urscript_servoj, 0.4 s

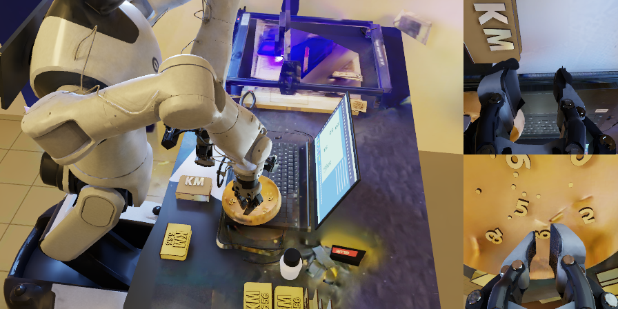R joints 35 -91 -63 -97 39 2 34, 371 -91 57, 2 -1 -100, 86 -51 2, 14. L joints 145 87 -133 -122 67 -36 -13, 229 63 85, 0 2 -100, -1 100 2, 35. Camera 436 -860 1037, -10 70 -70, 99 13 -1
servoj([0.6055, -1.5824, -1.1029, -1.6930, 0.6758, 0.0357, 0.5921]) # right
rq_move(225) # right
servoj([2.5249, 1.5259, -2.3139, -2.1285, 1.1759, -0.6244, -0.2291]) # left
rq_move(180) # left

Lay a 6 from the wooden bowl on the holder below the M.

servoj([0.7192, -1.4881, -0.9141, -1.9444, 1.0332, 0.4393, 0.5519]) # right
rq_move(255) # right
servoj([2.3651, 1.2354, -2.0447, -2.2521, 1.5503, -0.5429, 0.0495]) # left
rq_move(181) # left
